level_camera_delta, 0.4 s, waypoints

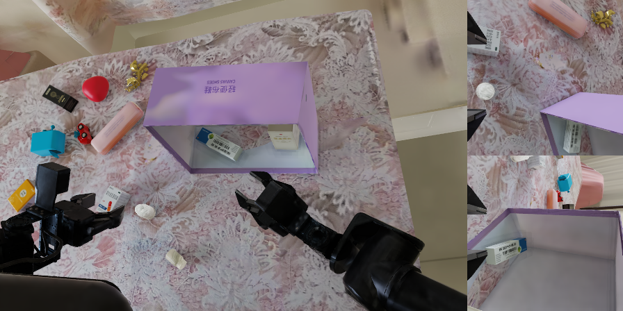R -192 798 203, -71 35 60, 65 1 76, 40. L -483 747 170, 19 86 48, 92 2 -39, 70. Camera 890, -26 91 31, 96 27 0

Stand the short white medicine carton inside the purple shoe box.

R528490486498511499499 L494506508490501505499
